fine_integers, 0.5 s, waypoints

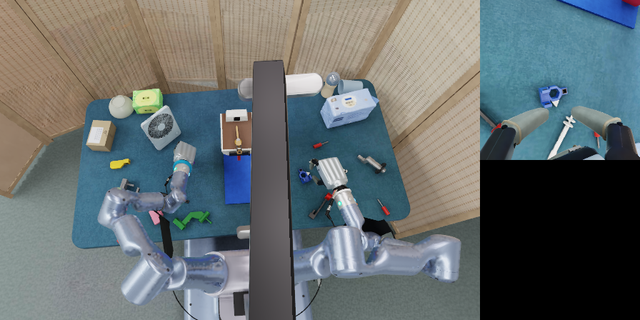R 321 -271 180, 27 33 -90, 93 15 34, 22, tips 3 76 131, 5 122 137, -7 87 84, -25 86 81, -44 91 80. L 462 223 35, 3 24 -97, 96 -29 -4, 9, tips -1 76 133, 1 111 140, 11 83 87, 29 84 82, 48 90 80. Camera -38 22 1253, 37 -2 -93, -8 -100 -1
32095,-27111,18038,19282,23759,6932,2232,304,7572,13058,521,12238,13744,-692,8681,8375,-2511,8620,8071,-4428,9098,8022,46215,22275,3494,-23774,-17570,-2522,918,-63,7572,13332,115,11100,13983,1113,8282,8702,2896,8361,8227,4774,8957,7999

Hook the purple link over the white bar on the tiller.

30440,-11110,16606,12194,29577,4333,2627,304,7585,13054,521,12222,13739,-692,8681,8374,-2510,8620,8068,-4428,9098,8022,39149,15631,5205,-24968,-19673,5103,0,-63,7556,13338,115,11105,13985,1112,8283,8697,2896,8362,8227,4774,8957,7999
